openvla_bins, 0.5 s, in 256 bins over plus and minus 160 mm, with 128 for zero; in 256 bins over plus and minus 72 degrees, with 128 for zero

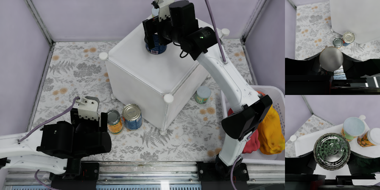R 52 -227 801, -48 -43 77, 84 -47 26, 86. L -170 96 774, 11 -48 87, 99 14 -4, 66. Camera 945, -2 -51 -86

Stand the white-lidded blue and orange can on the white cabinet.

144 153 106 123 126 125 255 187 53 59 129 148 141 73
